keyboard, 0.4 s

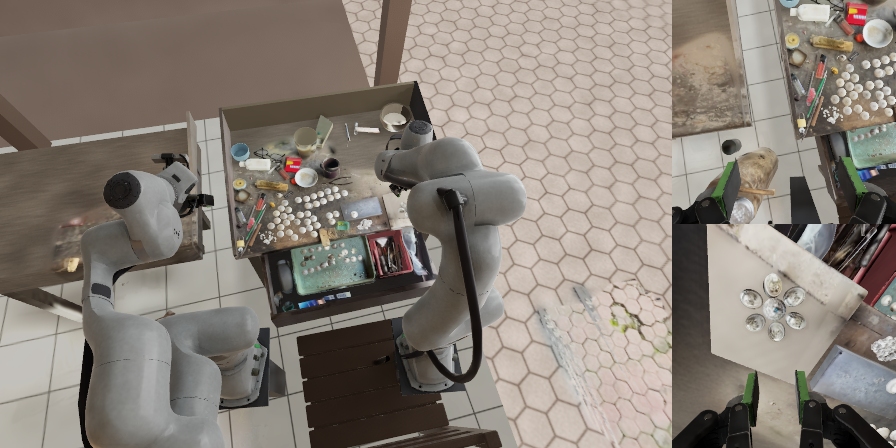R 240 1144 743, 0 100 0, -76 0 -64, 36. L -401 854 513, -3 89 46, 100 0 7, 88. Camera 1238, 0 88 47, 100 0 0

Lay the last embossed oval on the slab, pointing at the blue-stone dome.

esc
